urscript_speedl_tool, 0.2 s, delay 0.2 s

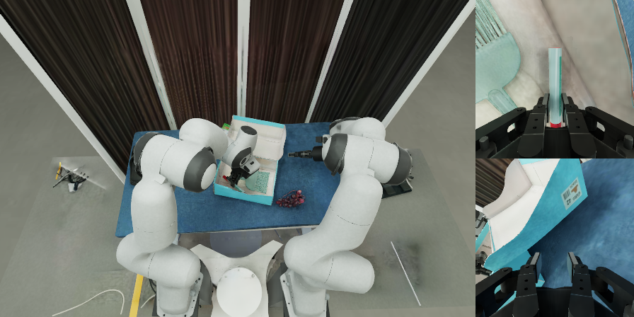R 277 1093 706, -81 51 28, 59 69 42, 34. L -19 1122 566, -19 95 -23, -66 -30 -69, 14. Camera 1164, 0 85 53, 100 0 0

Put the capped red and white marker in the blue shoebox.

speedl(in_tool([-0.003, -0.001, 0.002, -0.02, 0.00, 0.01]), a=5) # right
rq_move(153) # right
speedl(in_tool([-0.001, 0.003, -0.002, 0.00, 0.00, 0.00]), a=5) # left
rq_move(255) # left
